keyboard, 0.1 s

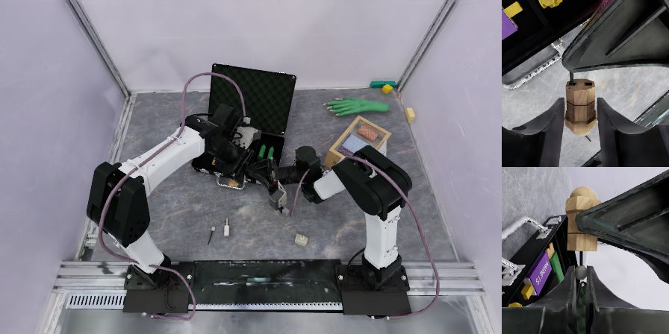R -29 753 412, -99 8 -10, -9 -98 18, 10. L -62 741 390, 42 90 9, 71 -27 -66, 30. Camera 859, -2 87 50, 100 3 0

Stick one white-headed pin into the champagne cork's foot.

R> d1 w2 x10 L> f1 s1 x30
